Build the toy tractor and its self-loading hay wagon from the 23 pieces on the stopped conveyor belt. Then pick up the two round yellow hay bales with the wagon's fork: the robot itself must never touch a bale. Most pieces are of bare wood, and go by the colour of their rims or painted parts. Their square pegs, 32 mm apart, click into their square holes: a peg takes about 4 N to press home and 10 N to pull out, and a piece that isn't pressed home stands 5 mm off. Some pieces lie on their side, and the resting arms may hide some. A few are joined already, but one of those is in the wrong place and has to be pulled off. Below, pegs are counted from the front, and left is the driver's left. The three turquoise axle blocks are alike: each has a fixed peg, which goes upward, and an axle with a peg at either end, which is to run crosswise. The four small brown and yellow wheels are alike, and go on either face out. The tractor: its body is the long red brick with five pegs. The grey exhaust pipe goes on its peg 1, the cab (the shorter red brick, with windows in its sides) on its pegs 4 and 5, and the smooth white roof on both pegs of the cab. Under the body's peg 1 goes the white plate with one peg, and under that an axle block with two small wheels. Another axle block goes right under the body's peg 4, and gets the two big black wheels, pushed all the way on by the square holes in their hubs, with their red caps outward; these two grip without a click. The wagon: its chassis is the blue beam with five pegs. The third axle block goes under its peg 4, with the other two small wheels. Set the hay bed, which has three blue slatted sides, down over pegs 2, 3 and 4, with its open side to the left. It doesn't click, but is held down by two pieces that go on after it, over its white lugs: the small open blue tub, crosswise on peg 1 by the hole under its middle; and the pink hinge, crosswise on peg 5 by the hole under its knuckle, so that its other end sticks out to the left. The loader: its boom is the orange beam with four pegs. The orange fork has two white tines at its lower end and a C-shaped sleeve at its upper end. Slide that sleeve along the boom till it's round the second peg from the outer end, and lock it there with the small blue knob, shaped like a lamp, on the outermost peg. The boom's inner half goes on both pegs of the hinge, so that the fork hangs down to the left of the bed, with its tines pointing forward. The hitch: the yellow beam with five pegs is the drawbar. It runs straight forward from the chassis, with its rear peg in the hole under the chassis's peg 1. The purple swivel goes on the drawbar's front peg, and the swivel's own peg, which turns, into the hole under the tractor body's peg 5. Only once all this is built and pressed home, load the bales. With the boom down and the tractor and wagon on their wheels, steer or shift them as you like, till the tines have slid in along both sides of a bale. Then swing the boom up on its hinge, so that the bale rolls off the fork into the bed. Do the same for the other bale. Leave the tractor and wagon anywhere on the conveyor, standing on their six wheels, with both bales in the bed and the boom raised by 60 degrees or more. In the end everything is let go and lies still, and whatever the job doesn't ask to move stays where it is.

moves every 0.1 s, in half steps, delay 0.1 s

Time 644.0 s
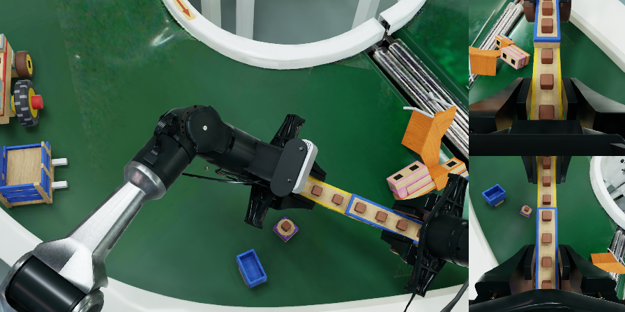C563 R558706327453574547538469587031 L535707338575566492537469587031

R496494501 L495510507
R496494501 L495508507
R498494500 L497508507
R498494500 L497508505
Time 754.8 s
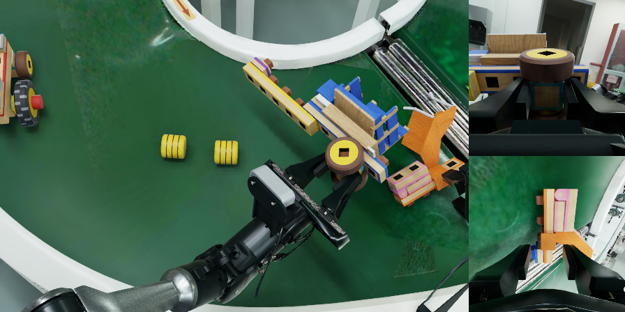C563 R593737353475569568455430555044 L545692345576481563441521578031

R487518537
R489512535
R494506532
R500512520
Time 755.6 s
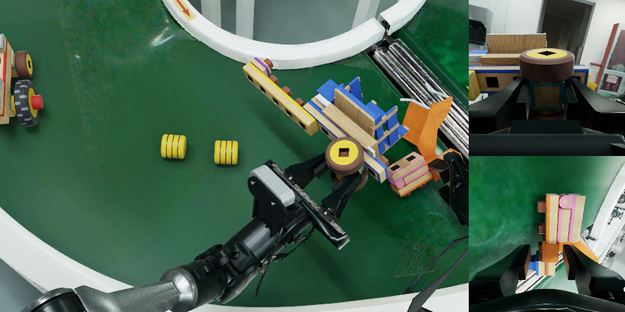C563 R590741360475568569455429554044 L545692345576481563441521578031

R506514501496502501460
R505518497496502501472
R509522494494502499477
R509522494494502499477
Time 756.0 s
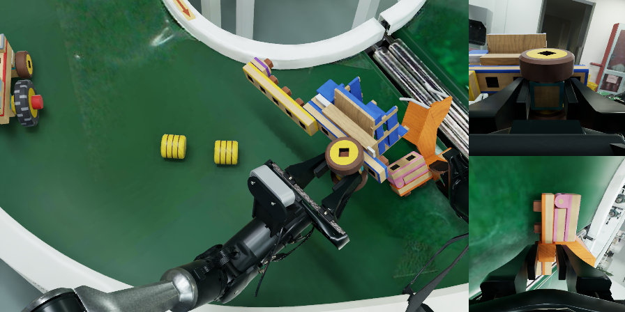C563 R590740361475567570455428553024 L545692345576481563441521578031

R509520494496502501477
R509520494
R509522492
R509520492
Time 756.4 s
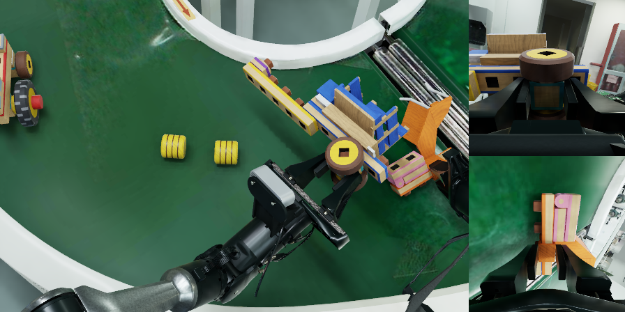C563 R590740361475567570455428553024 L545692345576481563441521578031

R509520492
R509520492494502499490
R509520492494502499490
R509520492494502501490
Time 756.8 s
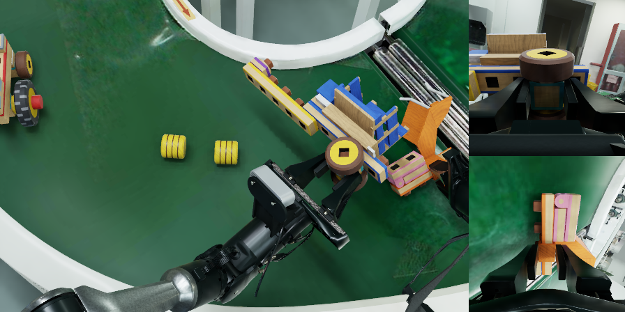C563 R590740361475567570455428553024 L545692345576481563441521578031

R509520492
R505508495496502499490
R503494495
R503494495496502499519
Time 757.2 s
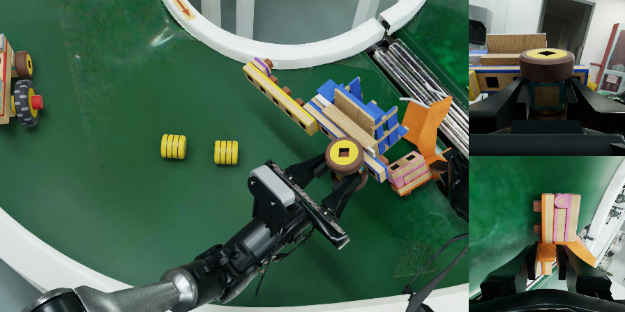C563 R590740361475568569455429553024 L545692345576481563441521578031

R503496495496502499519
R504498497498502498515
R502492500
R500490502
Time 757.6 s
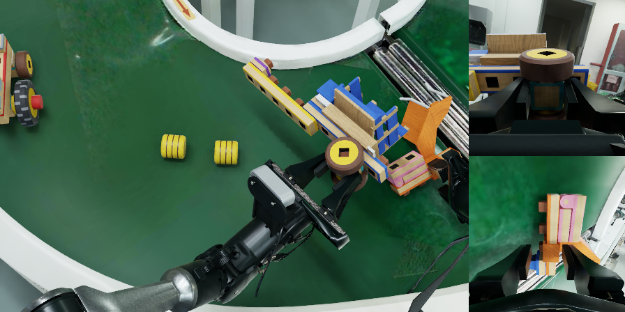C563 R590741360476570567454431556042 L545692345576481563441521578031

R500490502
R500490502
R504488501501506506500
R506486501498512511500
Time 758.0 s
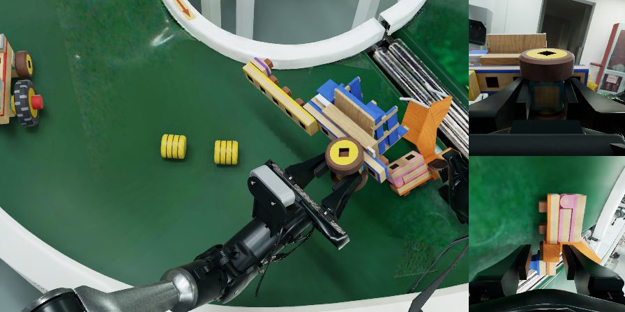C563 R590741360476570567455431556042 L545692345576481563441521578031

R508484500499514515500
R511482502499514515500
R509482502500508508500
R505484503501506506500
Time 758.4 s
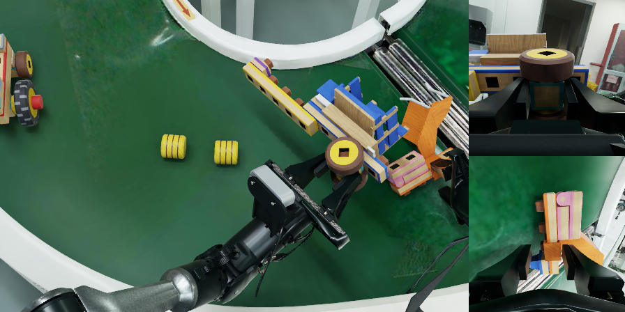C563 R591741360477570567463430561042 L545692345576481563441521578031

R505484503
R503486504
R503486504
R503486504
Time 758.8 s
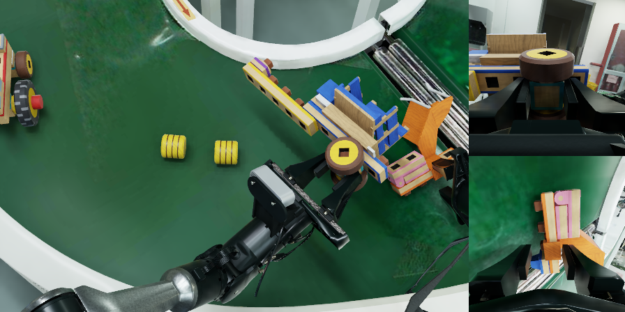C563 R591741360477571567465430562042 L545692345576481563441521578031

R500488502
R498492502
R498496502
hold
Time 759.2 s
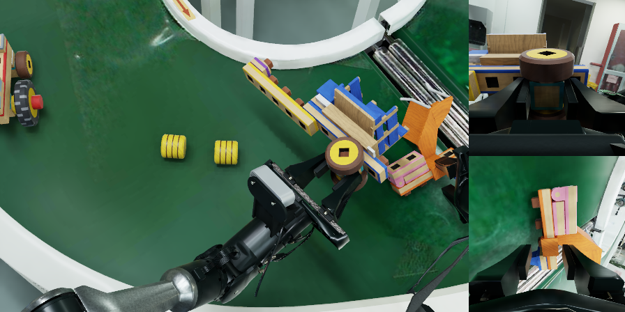C563 R592740360478570568465429561042 L545692345576481563441521578031

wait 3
R497506505
R496510511498498502500
R495516513
R493522514
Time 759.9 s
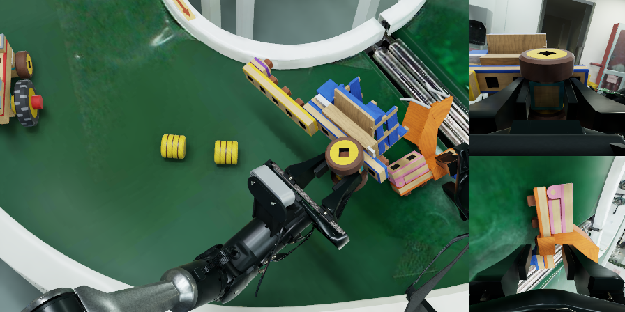C563 R592739362477569569466428561042 L545692345576481563441521578031

R490526512498496498500
R490524512499494494500
R492522512502490489500
R495522513503488487500
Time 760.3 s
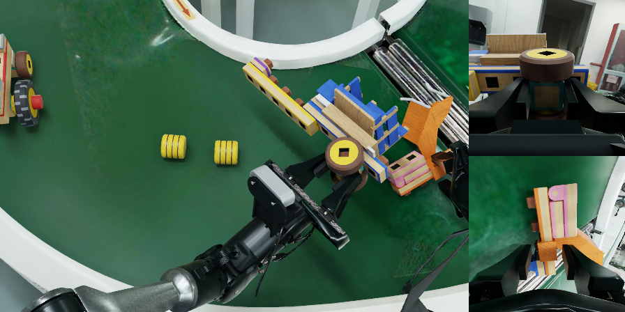C563 R591742364476569568465429560042 L545692345576481563441521578031

R496516509502490489500
R499512506502492489500
R499508504501496494500
R500508502501496494500
